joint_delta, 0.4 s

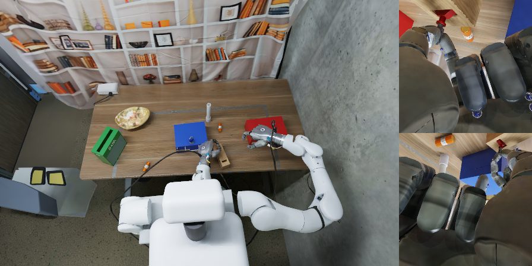R joints -101 -69 37 -98 -9 51 20, 382 -308 213, 6 35 -94, -90 -38 -20, 34, tips -56 -138 236, -55 -180 235, -27 -142 136, -6 -143 132, 16 -145 129. L joints 60 8 59 -109 46 51 15, 432 -169 84, 29 -64 -71, 91 42 -1, 0, tips -41 165 219, -42 173 222, -21 153 127, 0 156 123, 20 157 118. Camera -143 -14 1345, 47 -3 -88, -8 -100 -1

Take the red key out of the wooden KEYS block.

R500500500500500500500502t500500500i500500500 L481501525432548571431500
